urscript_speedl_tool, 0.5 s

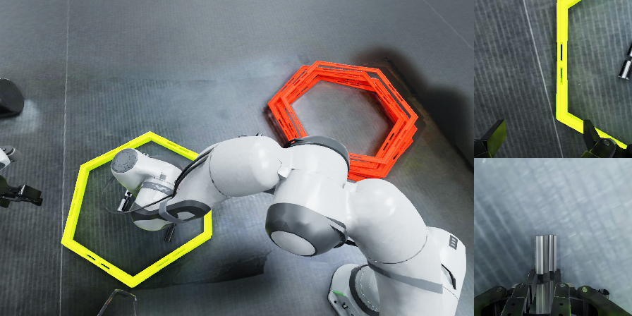R -276 910 284, 0 100 0, 98 0 -21, 24. L -606 720 224, 0 100 0, 100 0 5, 88. Camera 925, 0 89 46, 100 0 0

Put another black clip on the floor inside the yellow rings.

speedl(in_tool([0.005, 0.005, -0.045, 0.00, 0.01, 0.00]), a=5) # right
rq_move(65) # right
speedl(in_tool([0.000, 0.000, 0.000, 0.00, 0.00, 0.00]), a=5) # left
rq_move(0) # left
